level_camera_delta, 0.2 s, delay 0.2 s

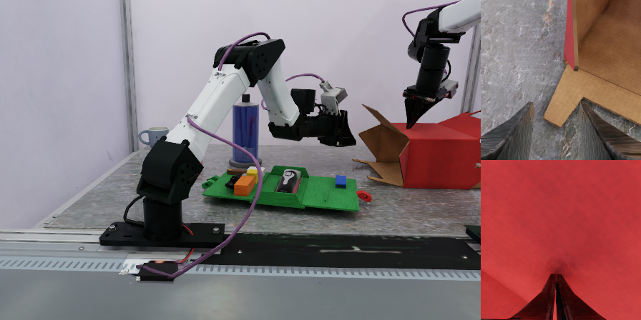R 454 160 953, -1 98 22, 60 18 -78, 0. L 314 218 1024, 90 8 43, 43 -1 -90, 29. Camera 300, 0 26 96, 100 0 0

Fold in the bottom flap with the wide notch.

R503510496497499499500 L507492490504494495501
